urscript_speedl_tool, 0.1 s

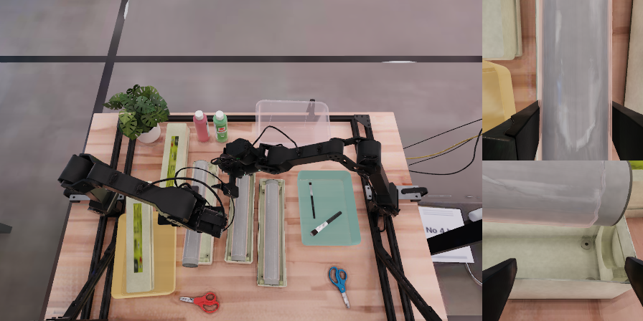R -85 946 397, -79 61 2, 3 0 100, 79. L -135 894 237, 2 98 22, 100 -2 -3, 44. Camera 1025, 0 90 43, 100 0 0

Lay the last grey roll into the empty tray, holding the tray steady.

speedl(in_tool([-0.032, -0.002, 0.012, 0.00, 0.00, 0.00]), a=5) # right
rq_move(0) # right
speedl(in_tool([0.017, -0.008, 0.043, 0.04, -0.02, 0.08]), a=5) # left
rq_move(255) # left
